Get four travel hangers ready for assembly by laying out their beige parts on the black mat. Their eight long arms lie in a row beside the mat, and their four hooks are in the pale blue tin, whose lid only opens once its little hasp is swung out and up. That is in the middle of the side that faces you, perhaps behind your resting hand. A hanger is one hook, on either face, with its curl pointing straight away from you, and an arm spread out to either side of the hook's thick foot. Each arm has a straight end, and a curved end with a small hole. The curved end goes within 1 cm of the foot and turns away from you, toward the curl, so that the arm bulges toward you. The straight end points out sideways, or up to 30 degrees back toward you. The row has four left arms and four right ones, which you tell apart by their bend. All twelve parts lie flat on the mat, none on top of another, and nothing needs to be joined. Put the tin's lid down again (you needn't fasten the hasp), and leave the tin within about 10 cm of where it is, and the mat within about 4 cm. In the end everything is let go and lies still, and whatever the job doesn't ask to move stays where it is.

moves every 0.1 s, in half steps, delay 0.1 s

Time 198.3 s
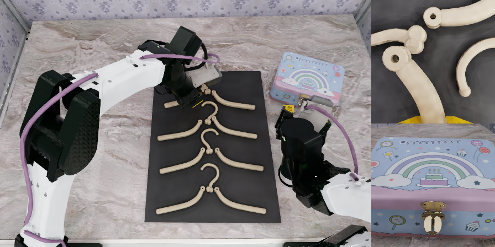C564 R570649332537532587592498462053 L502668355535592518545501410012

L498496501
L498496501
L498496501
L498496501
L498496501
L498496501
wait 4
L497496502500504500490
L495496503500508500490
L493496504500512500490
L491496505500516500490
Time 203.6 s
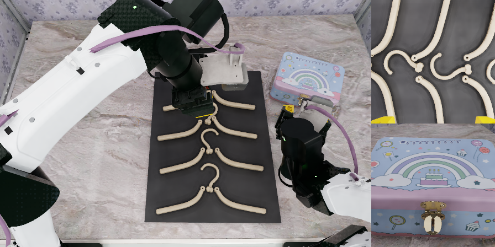C564 R570649332537532587592498462053 L507619324539592509503509400045

L476464472509504507500
L480472482507502503500
L483470487508502502500
L486470488509502499500
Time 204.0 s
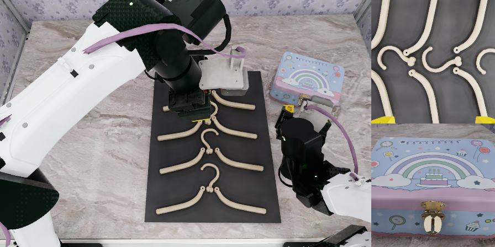C564 R570649332537532587592498462053 L506617321536593508499509400045

L489468490511500498500
L490470492510500497500
L493480492506500499500
L495496496
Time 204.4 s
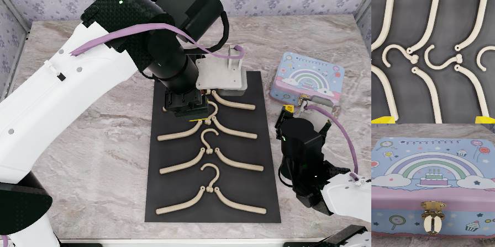C564 R570649332537532587592498462053 L505613320537592511499512401045

L500510500
L501512502
L501512502
L503512501
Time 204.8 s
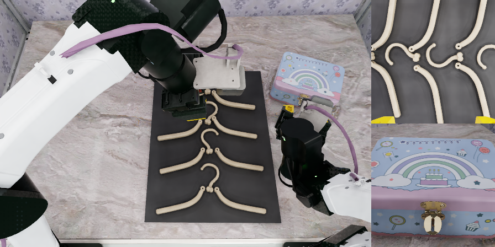C564 R570649332537532587592498462053 L504612320537592512499513401045

L503510501
L501512502
L501510502
L503510501
L503510501
L503510501
R511496498 L512522504498502501500
R523494496498500501500 L521536508500504500500
R540488492497498502500 L537554515501508497500
R549486489493496504500 L554562524505510492500
R548490487490492503500 L566562533509512488500
